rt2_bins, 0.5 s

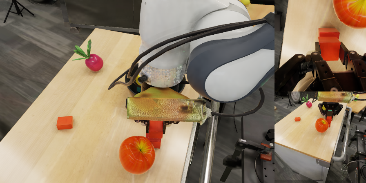R 456 53 56, 1 -1 -100, 97 23 1, 33. Camera 389 438 549, 20 -69 -69, -96 -28 0

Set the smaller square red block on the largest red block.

0 128 128 128 128 128 128 254
